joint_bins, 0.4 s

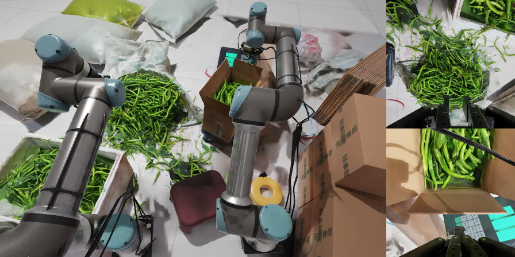R joints 77 -39 35 -100 -96 21, 880 -364 453, 21 -15 -97, 56 83 0, 1. L joints 84 -105 103 -115 -87 -6, 503 359 621, 45 0 -89, 0 100 0, 25. Camera -136 21 1228, 57 -3 -82, -5 -100 0

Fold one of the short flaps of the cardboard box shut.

128 125 145 114 128 128 1 128 128 128 128 128 128 70
